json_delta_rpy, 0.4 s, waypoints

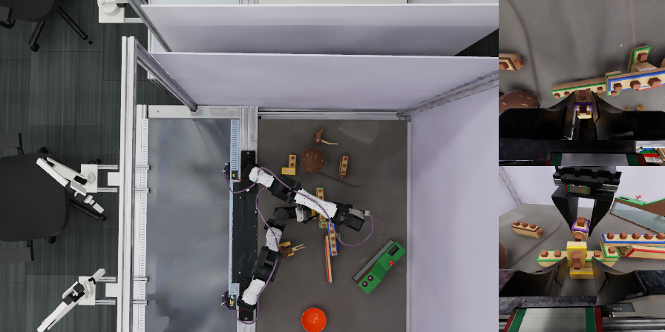R 318 129 58, 100 10 -2, 10 -99 3, 52. L 390 131 87, 21 0 -98, -10 -99 -3, 31. Camera 56 289 2009, -3 2 -100, 100 1 -3

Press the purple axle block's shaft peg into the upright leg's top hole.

{"right": {"position": {"x": 5.0, "y": 5.9, "z": 4.5}, "rotation": {"roll": 1.5, "pitch": -0.5, "yaw": 0.6}}, "left": {"grip": 0.00}}
